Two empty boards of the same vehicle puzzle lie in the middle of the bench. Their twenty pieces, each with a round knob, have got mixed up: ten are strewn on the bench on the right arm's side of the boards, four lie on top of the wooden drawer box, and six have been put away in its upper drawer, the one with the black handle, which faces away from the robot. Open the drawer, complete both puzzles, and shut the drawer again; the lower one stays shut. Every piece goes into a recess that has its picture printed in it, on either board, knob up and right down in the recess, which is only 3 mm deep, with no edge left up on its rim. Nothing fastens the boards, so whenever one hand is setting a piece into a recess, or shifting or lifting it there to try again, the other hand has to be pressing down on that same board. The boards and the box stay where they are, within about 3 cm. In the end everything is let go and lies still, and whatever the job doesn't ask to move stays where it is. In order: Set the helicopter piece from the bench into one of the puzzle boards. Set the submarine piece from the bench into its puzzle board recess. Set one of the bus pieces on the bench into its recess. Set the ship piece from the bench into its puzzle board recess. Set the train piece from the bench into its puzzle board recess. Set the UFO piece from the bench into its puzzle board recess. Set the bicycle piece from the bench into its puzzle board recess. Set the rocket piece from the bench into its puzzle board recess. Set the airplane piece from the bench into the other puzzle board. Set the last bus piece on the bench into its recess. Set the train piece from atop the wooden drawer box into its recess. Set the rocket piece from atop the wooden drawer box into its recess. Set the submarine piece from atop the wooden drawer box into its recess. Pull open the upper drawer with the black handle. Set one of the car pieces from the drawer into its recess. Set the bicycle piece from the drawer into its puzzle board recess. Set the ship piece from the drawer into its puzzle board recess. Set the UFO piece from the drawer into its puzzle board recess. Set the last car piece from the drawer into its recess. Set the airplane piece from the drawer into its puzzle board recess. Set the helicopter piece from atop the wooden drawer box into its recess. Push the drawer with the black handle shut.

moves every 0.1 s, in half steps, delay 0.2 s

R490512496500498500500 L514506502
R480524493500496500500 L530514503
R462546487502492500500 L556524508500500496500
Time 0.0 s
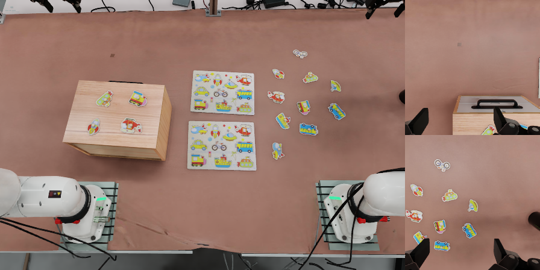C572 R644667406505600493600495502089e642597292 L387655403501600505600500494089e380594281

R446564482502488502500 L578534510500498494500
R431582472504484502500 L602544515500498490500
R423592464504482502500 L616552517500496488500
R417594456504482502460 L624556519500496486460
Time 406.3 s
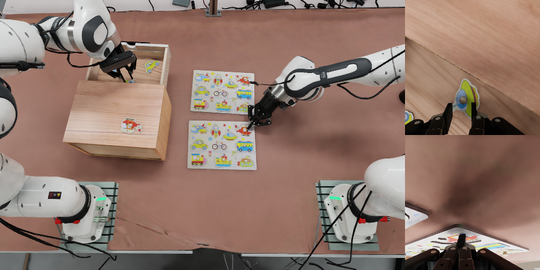C572 R546759342447565446571499430000e666644336 L416724384508598480411498455030e384599295

R484540510 L508502490500508496500
R484540510 L508502490500508496500
R484540510 L506502490500508496500
R484538510 L506502488500508496500
R484540510 L506502488500508496500
R484540510 L506502488500508496500
R484540510 L506502488500508496500
R484540510 L506500488500508496500
R484540510 L506500490500506496500
R484540510 L504498492
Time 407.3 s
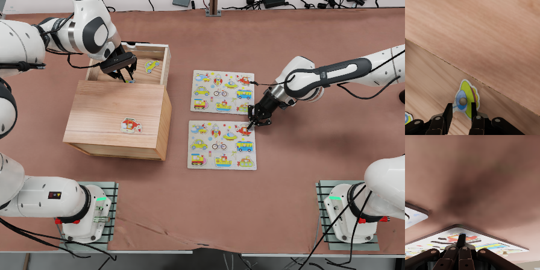C572 R546759342447565446571499430000e666644336 L417725384508598480410498456030e384599295

R484538510 L504496494
R484538510 L502496494
R484538510 L502494494
R484538510 L502494494
R484538510 L502494494
R484538510 L502494494
R484538510 L502494494
R484538510 L502494494
R484538510 L502494494
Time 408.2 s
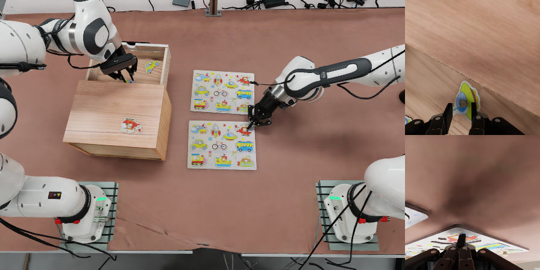C572 R546759342447565446571499430000e666644336 L417725383508598480409499458030e384599295

R484538510 L502494494
R484538510 L500494496
R484538510 L500494496
R484538510 L498496498
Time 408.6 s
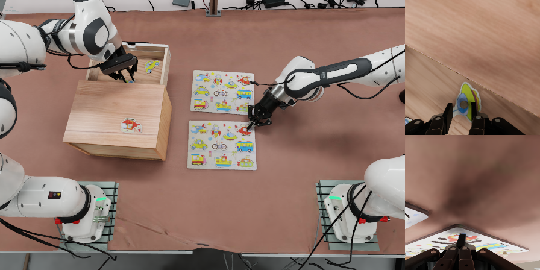C572 R546759342447565446571499430000e666644336 L418725383509598480409499458030e384599295

R484538510
R484538510
R484538510
R484538510 L500504496
R484538510 L502510492
R484538510 L502514494
R484538510 L502516496
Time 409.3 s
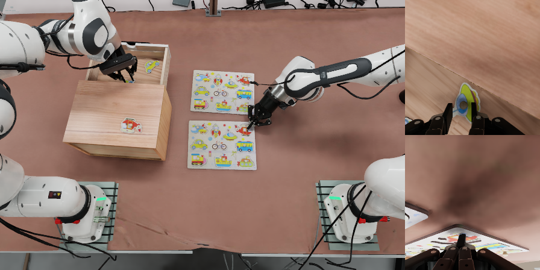C572 R546759342447565446571499430000e666644336 L417725383509598480409500458030e384599295

R484538510 L500516498
R484538510 L500516500
R484538510 L502516502
R484538510 L502516504
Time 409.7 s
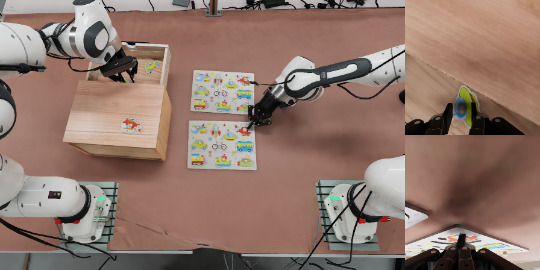C572 R546759342447565446571499430000e666644336 L417727381509598480409500458030e384599295

R484538510 L502516504
R484538510 L502516506
R484538510 L502514506
R484538510 L504514506
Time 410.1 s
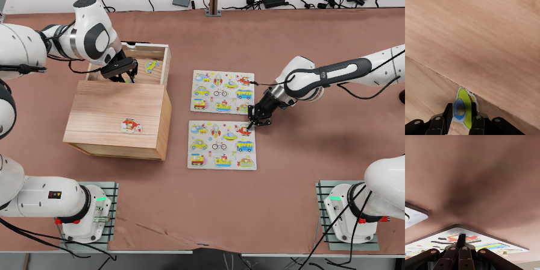C572 R546759342447565446571499430000e666644336 L417728381509598481409500458030e384599295

R484538510 L504514508
R484538510 L504512508
R484538510 L504512508
R484538510 L504512508
R484538510 L504512508
R484538510 L504512508
R484538510 L504512508
R484538510 L504512508
R484538510 L504508508
R484538510 L502504508
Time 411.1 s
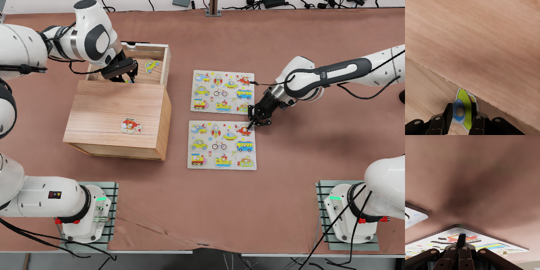C572 R546759342447565446571499430000e666644336 L417729381509598481410500457030e384599295

R484538510 L502500508
R484540510 L502500508
R484540510 L502500508
R484540510 L502500508
R484540510 L502500506
R484540510 L502500506
R484540510
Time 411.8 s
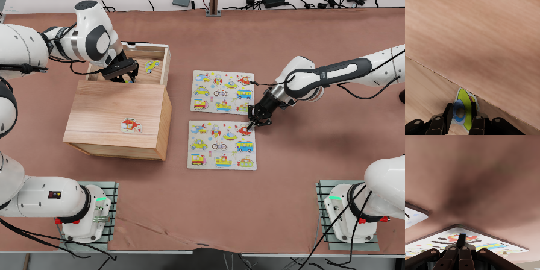C572 R546759342447565446571499430000e666644336 L417730382509598481410500457030e384600296

R484540510
R484540510
R484538510 L500500500498500500471
R484538510 L500500500498500500471
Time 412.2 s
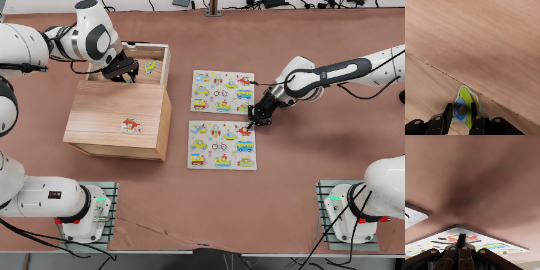C572 R546759342447565446571499430000e666644336 L418730382509598481410500457030e384600296

R484538510 L500500498498500500473
R484538510 L498502496498500500489
R484538510 L498502496498500500489
R484538510 L498502496498500500489
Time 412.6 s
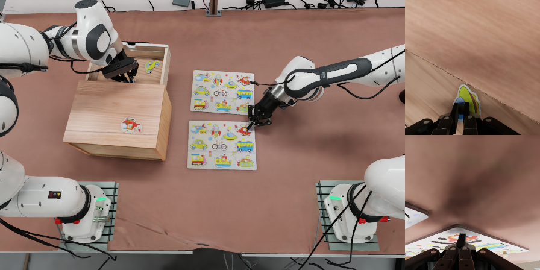C572 R546759342447565446571499430000e666644336 L418729382509598481410500457012e384600297

R484538510 L498502496
R484538510 L498502496
R484538510 L498500496
R484538510 L498500496
R484538510 L498500496
R484538510 L498500496
R484538510 L498500496
R484538510 L498500496
R484538510 L498502496
R484538510
R484538510
R484538510
R484538510
R484538510
R484538510
R484538510 L500486502
R484538510 L500470506
R484538510 L501448524
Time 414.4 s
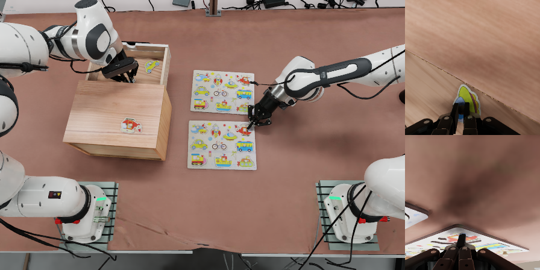C572 R546759342447565446571499430000e666644336 L418729382509598480409500458012e384600297

R484538510 L505426548
R484538510 L507394552
R484538510 L507374550
R484538510 L517364528506496502490
